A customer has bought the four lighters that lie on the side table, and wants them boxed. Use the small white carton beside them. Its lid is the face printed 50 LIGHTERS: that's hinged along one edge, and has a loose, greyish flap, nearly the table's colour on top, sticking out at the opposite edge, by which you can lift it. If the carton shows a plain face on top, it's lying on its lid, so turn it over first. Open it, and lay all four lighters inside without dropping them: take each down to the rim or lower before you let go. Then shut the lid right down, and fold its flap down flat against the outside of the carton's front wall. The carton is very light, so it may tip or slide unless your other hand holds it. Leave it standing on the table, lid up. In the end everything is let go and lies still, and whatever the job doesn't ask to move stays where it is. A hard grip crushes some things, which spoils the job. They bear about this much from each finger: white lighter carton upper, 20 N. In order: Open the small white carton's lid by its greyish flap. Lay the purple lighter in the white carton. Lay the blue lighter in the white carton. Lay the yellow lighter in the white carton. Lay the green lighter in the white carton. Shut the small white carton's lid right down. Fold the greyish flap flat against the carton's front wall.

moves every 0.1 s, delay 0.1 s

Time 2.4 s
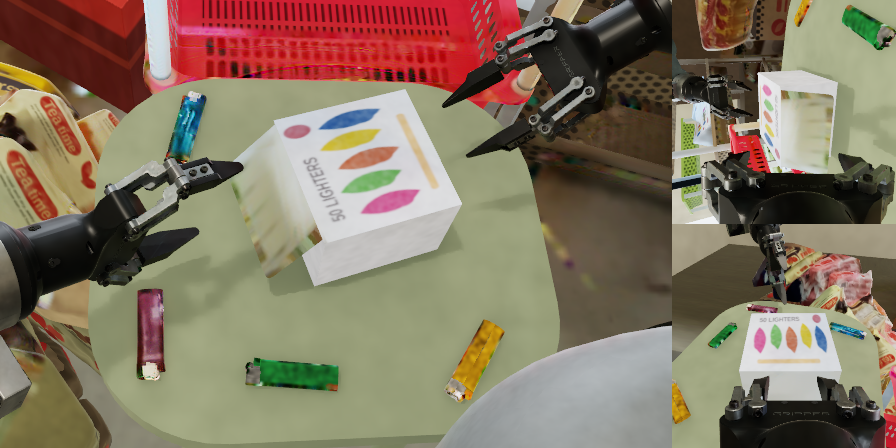C561 R546649357423557471464500593053e664577318 L497650337575536556465593487097e427604207

hold
hold
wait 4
R497503499 L506507505
R494506499 L513514511
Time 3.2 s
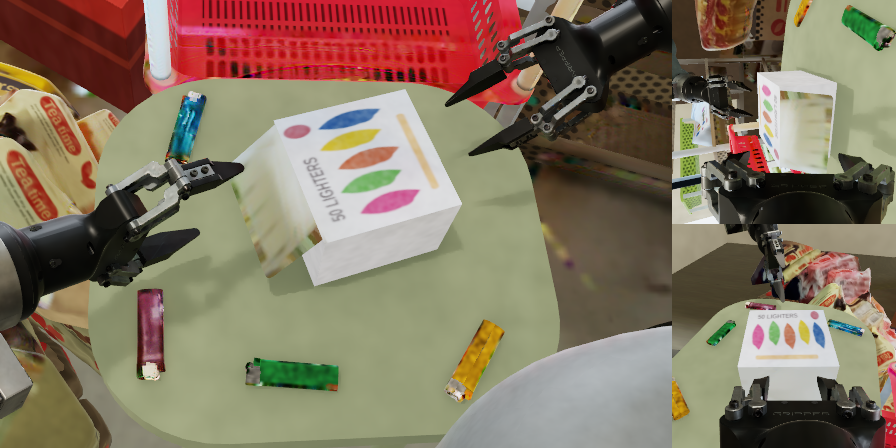C561 R547650358423557471465500594053e664577318 L497651337575536556465593487097e427604209

R492507499 L519515514e480490529
R493507499e494495507 L521514516500499500500e477485535
R493507499e493493508 L522513512500500500460
R493506500 L522511511500501499460
